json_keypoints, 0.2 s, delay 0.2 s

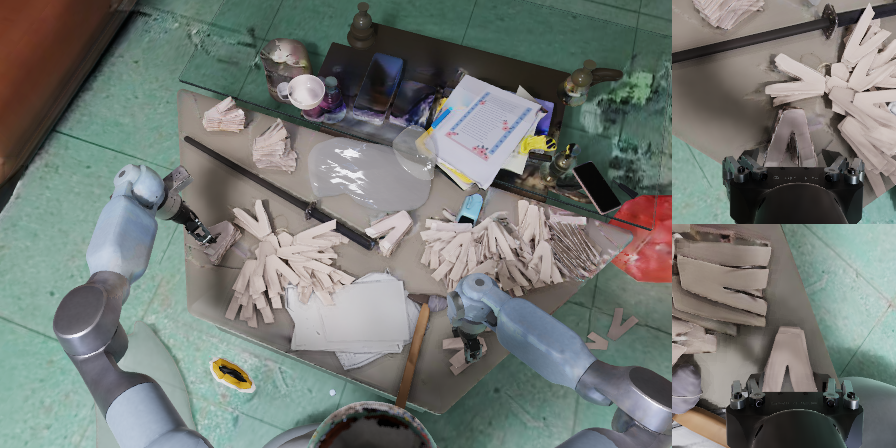R 342 -278 29, -16 -8 -98, -93 -32 18, 65. L 611 384 105, 9 -26 -96, -75 -65 11, 85. Camera 44 35 1409, 42 1 -91, 3 -100 0
{"right": {"points": [360.8, -267.6, 146.6, 381.3, -264.0, 21.0, 301.9, -291.3, 36.2]}, "left": {"points": [599.8, 415.3, 220.0, 571.8, 349.2, 110.4, 650.5, 418.0, 99.2]}}

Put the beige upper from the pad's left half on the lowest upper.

{"right": {"points": [360.3, -268.4, 135.6, 373.8, -266.7, 11.1, 307.6, -289.4, 24.0]}, "left": {"points": [600.1, 415.3, 220.2, 572.3, 349.5, 110.5, 650.6, 417.9, 99.5]}}
